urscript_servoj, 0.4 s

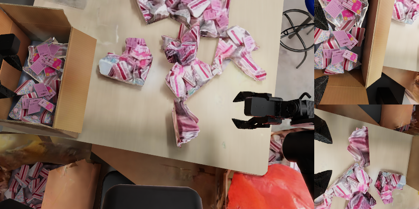R joints 1 -51 2 -126 13 28 82, 379 -240 343, 14 47 -87, 99 0 16, 54. L joints -38 69 -31 -87 -5 16 -102, 399 449 377, -18 -25 -95, -97 -8 21, 84. Camera 166 -7 1273, 22 2 -98, 8 -100 0
servoj([0.0189, -0.8858, 0.0396, -2.1947, 0.2283, 0.4901, 1.4240]) # right
rq_move(110) # right
servoj([-0.6601, 1.2026, -0.5373, -1.5218, -0.0941, 0.2808, -1.7736]) # left
rq_move(27) # left

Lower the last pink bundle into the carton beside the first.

halt
